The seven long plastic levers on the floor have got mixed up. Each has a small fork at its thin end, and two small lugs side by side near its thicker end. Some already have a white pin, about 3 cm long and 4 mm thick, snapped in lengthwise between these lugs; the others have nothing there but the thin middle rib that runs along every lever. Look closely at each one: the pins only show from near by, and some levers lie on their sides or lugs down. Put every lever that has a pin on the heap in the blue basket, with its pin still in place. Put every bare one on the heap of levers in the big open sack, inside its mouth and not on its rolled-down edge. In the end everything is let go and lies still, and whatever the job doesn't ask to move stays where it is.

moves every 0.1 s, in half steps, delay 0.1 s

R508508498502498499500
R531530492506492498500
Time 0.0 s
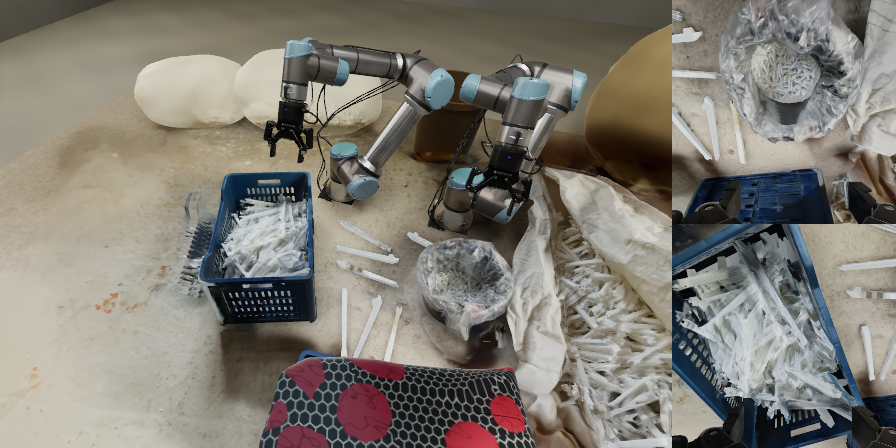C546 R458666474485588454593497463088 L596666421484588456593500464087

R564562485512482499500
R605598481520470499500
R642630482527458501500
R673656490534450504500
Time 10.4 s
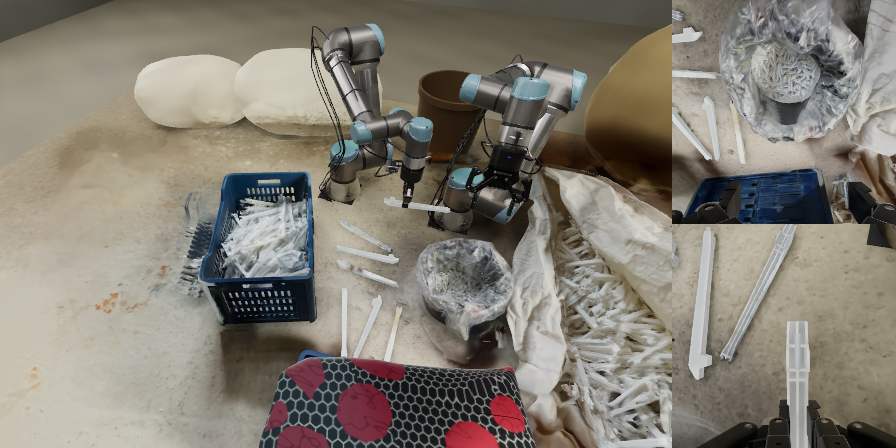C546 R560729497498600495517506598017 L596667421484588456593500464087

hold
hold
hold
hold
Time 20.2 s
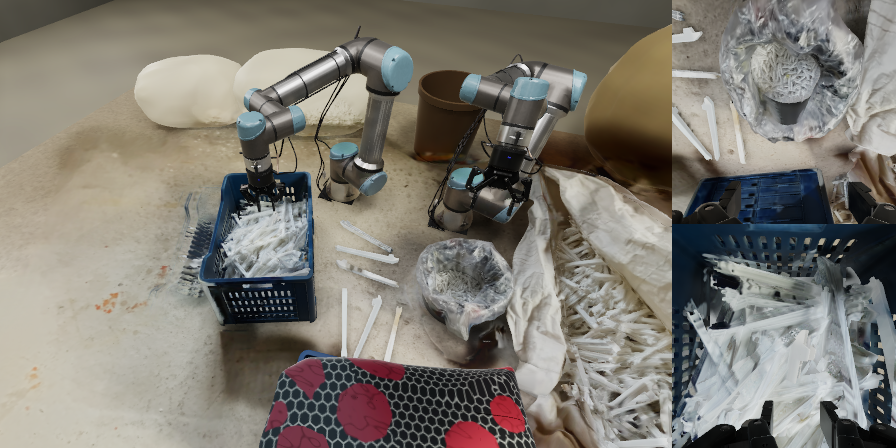C546 R440705465500600500600500507042 L596667421484588456593500464087

R344466520486534502500
R279450541481546505500
R220436575475558507500
R266446569479548506500
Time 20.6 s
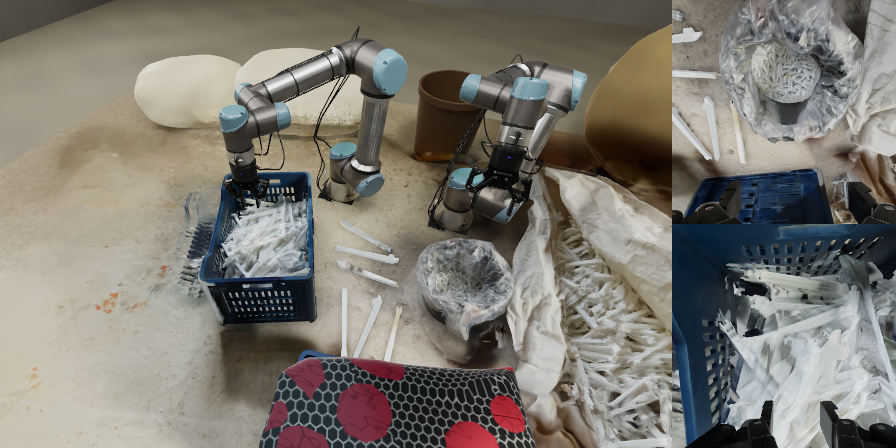C546 R424701467499600495600501495042 L596667421484588456593500464087

R233440609477554508500
R302456589483540506500
R259446637480550509500
R316458612486538508500
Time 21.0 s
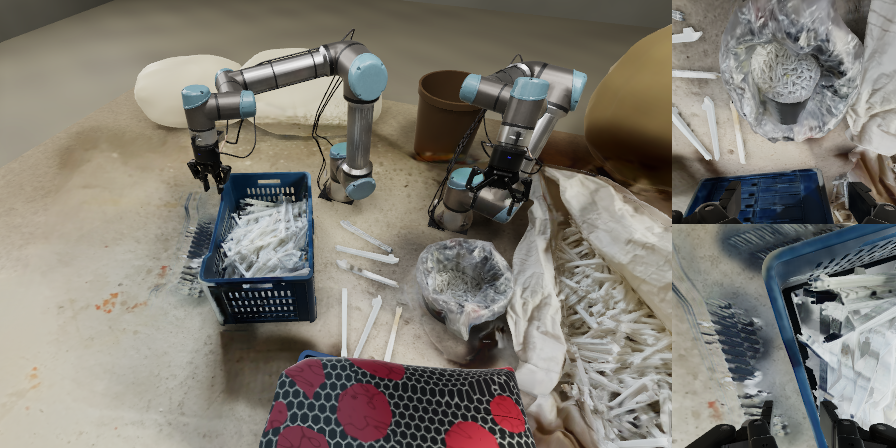C546 R394694477494599487596502473042 L596667421484588456593500464087

R268446672481550513500
R323458639486538510500
R281446706481550515500
R332458665487538512500
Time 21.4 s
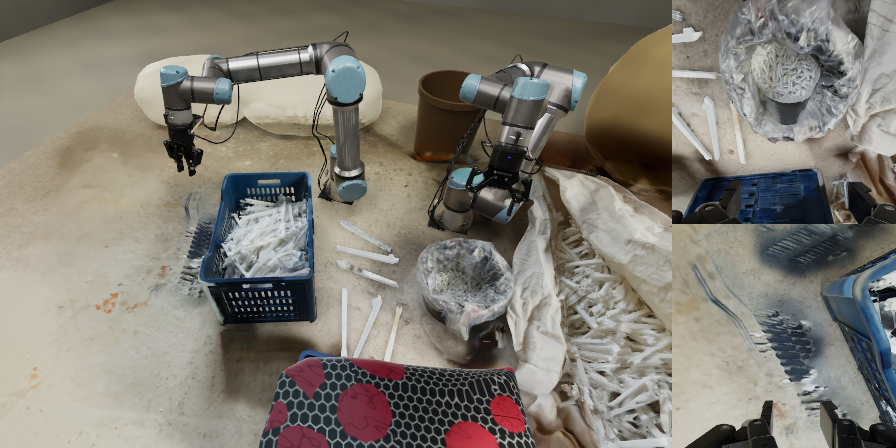C546 R369688494486597482590504456042 L596667421484588456593500464087

R301448736483548515500
R350460688487538512500
R329450757486546516500
R373464702489536513500
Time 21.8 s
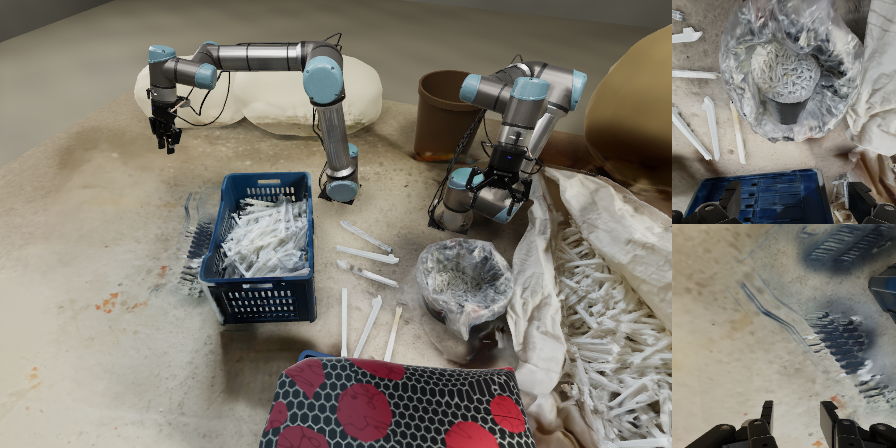C546 R345682521476595478579506438042 L596667421484588456593500464087

R362454765488544518500
R399466706491534513500
R396460759492540517500
R425470697493530512500
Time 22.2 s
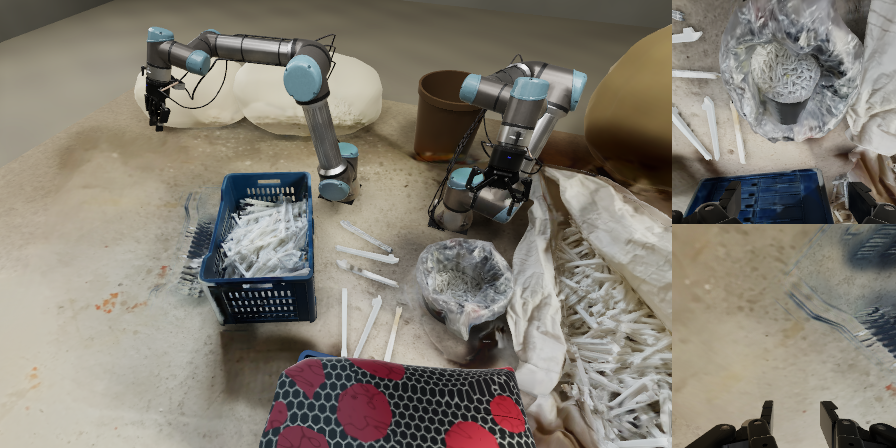C546 R331677546468592479568507427042 L596667421484588456593500464087

R427466736493534514500
R437466750493534514500
R453472702495528512500
R463476691495526512500
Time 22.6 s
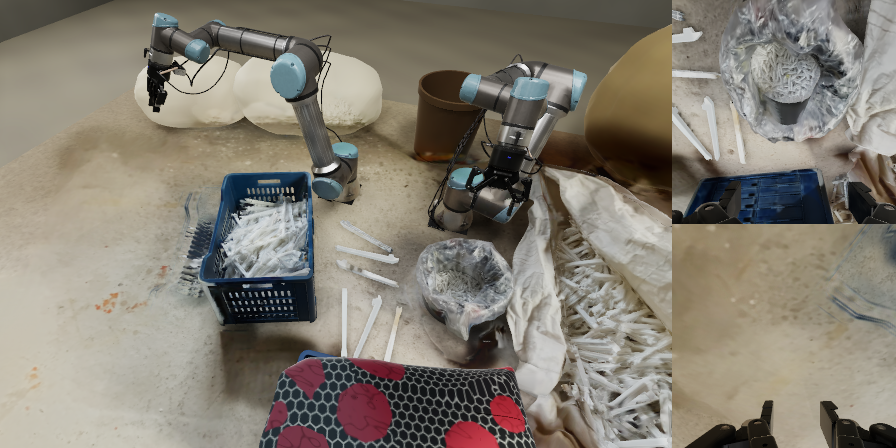C546 R322673573460590481557509418042 L596667421484588456593500464087

R476482647496520509500
R485488603498514507500
R492494564499508504500
R494498534
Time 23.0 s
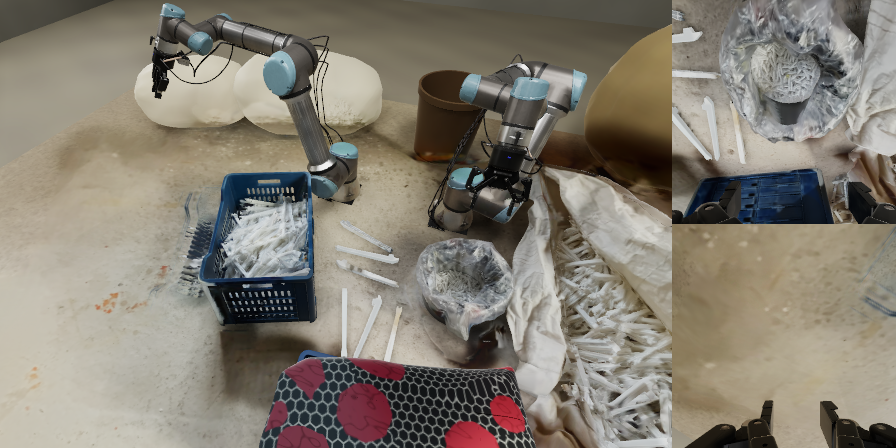C546 R318671592454588484549510413042 L596667421484588456593500464087

R496500517
R498500509
R497502505
hold
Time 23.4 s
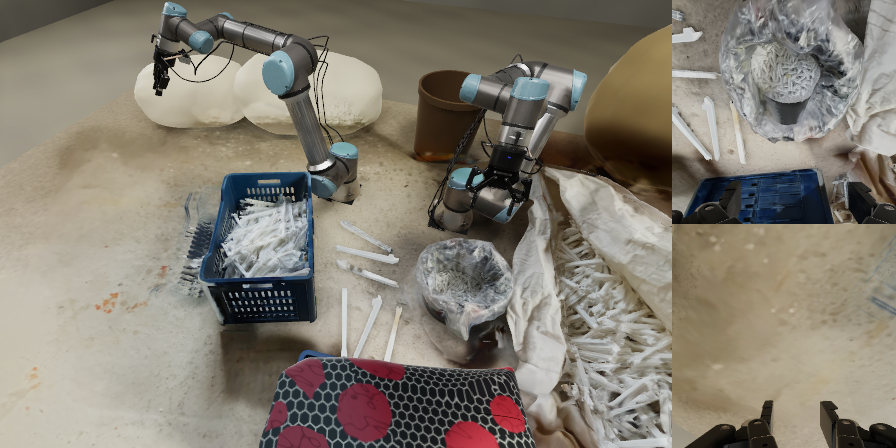C546 R318670595454587485548510413042 L596667421484588456593500464087

hold
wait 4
L483512498501506498500
L438548493506524490500
L370602494511552480500
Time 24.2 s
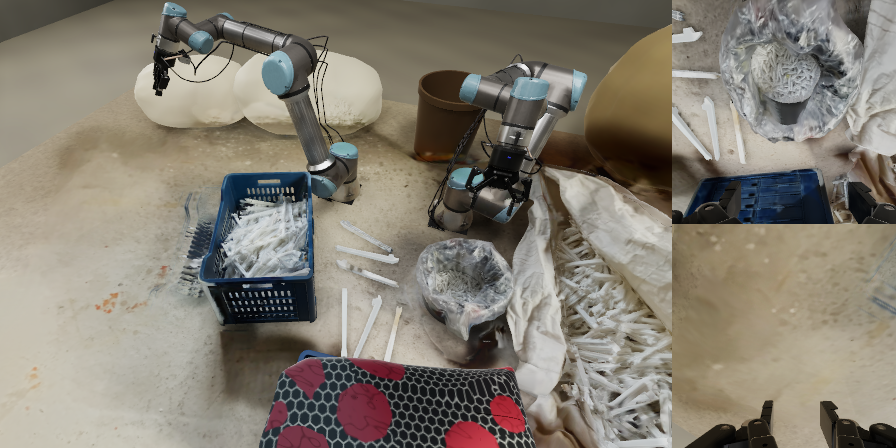C546 R318671595454587484548510413042 L595667421484588456593499464087

L297666507517584471500
L321648509514574474500
L279696541519596468500
L334650539514574476500
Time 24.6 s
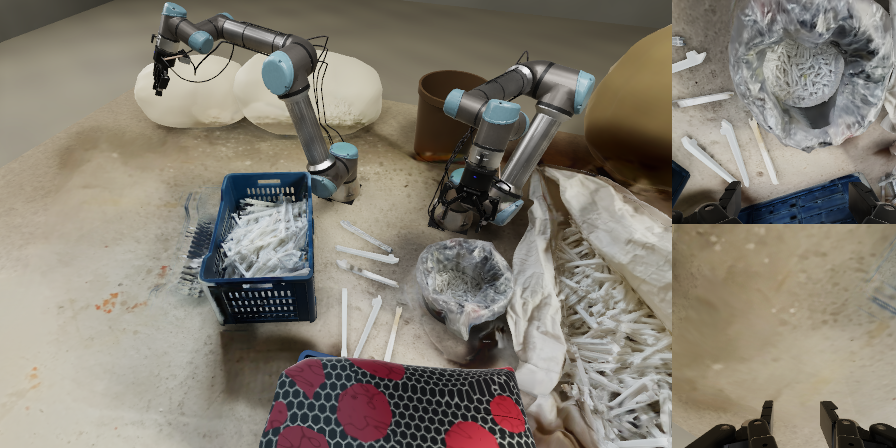C546 R318671595454587484548510413042 L574684420482593467577493437087

L299700579517598469500
L350656568512576476500
L325704614517598469500
L370660596512576476500
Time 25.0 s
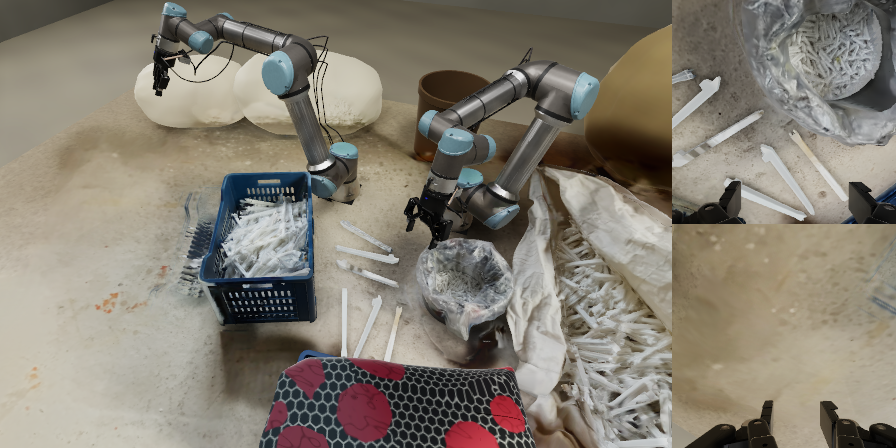C546 R318671595454587484548510413042 L554702427483596478553490416087

L358700638515596469500
L399654611510574477500
L397684646514590474500
L412694663515596471500
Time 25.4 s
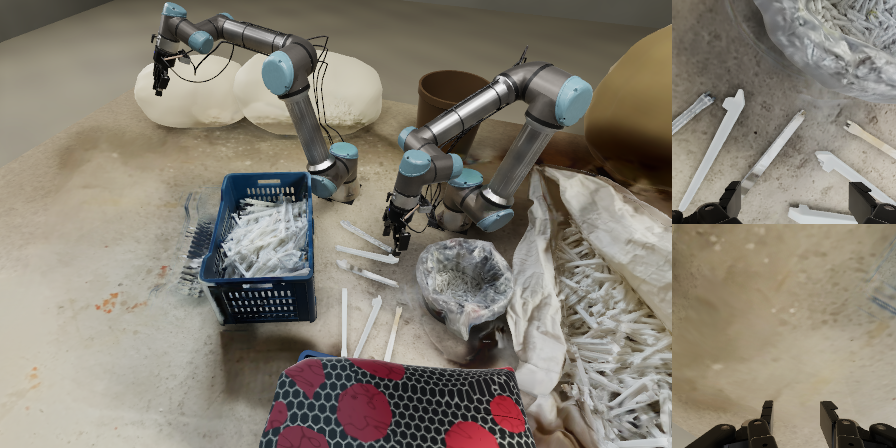C546 R318671595454587484548510413042 L538724440488599489519491402087

L436656636512578476500
L454648634513574478500
L471612605510558483500
L484578574507540488500
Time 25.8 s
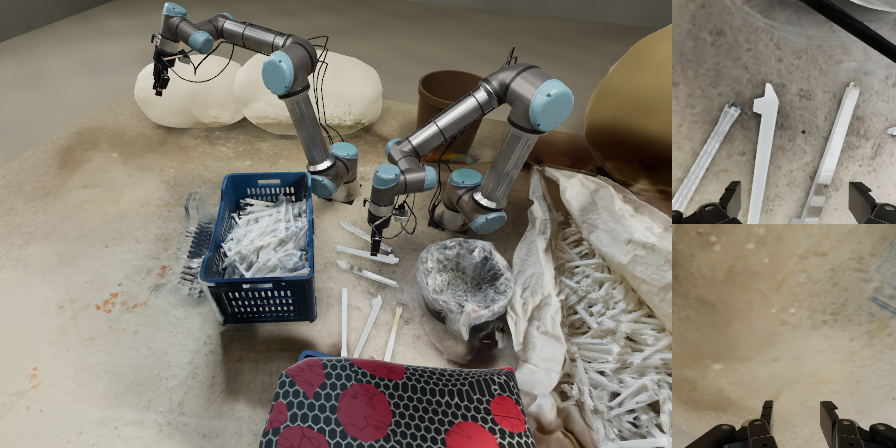C546 R318671595454587484548510413042 L528745459497600498481498402087

L492550548504526493500
L496528526501514496500
L499514513501506498500
L500508506
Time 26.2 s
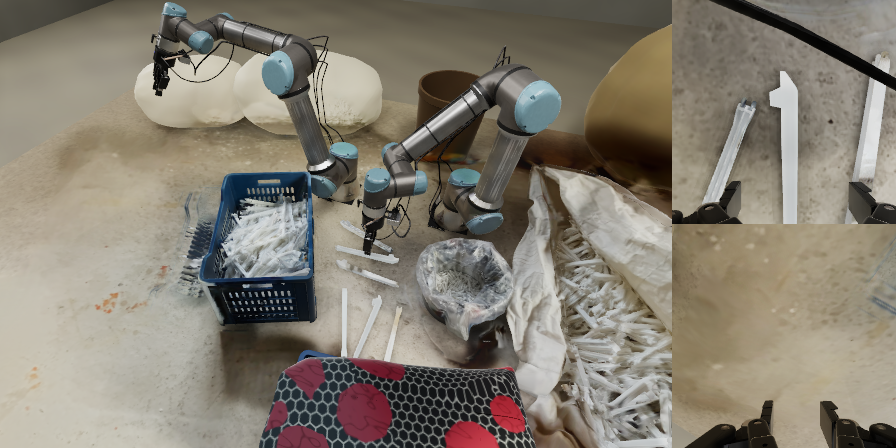C546 R318671595454587484548510413042 L527751464500600500471500404087

L501504502
hold
hold
hold
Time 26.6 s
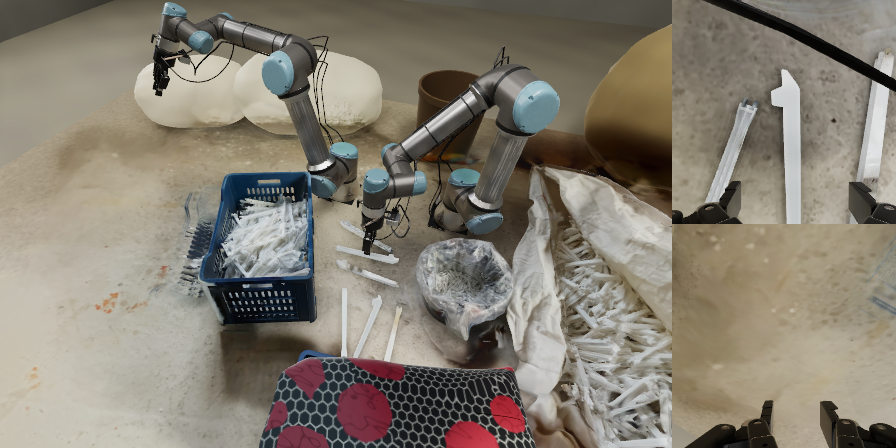C546 R318671595454587484548510413042 L527752465500600500470500405087

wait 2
L500504500498500501460
L500508500498500501460
L500514500498500501460
L500518500
